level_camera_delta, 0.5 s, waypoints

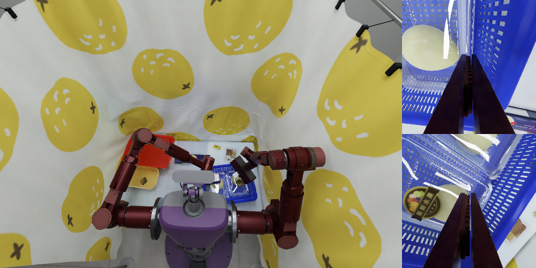R 214 1165 427, -24 96 11, -56 -23 79, 0. L 34 1195 376, 8 99 14, -99 10 -13, 0. Camera 1310, -1 84 54, 100 1 0

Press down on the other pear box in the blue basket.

R500523499498501501500 L499522499500501500500
